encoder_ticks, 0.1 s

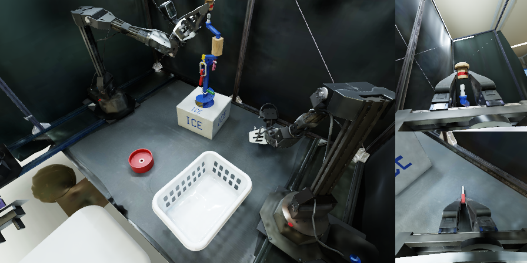R joints -49 10 59 -4 -32 3, 287 -204 12, 57 55 -61, 69 -73 -1, 7. L joints 31 2 20 15 -73 -18, 200 31 498, 9 -64 76, -98 -19 -4, 23. Camera -345 -354 654, 54 42 -73, 62 -79 0
1487,2167,2715,2007,1683,2078,7,2406,2067,2271,2219,1212,1845,23

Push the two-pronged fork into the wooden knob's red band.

1487,2111,2712,1999,1745,2088,0,2406,2067,2271,2219,1212,1845,0
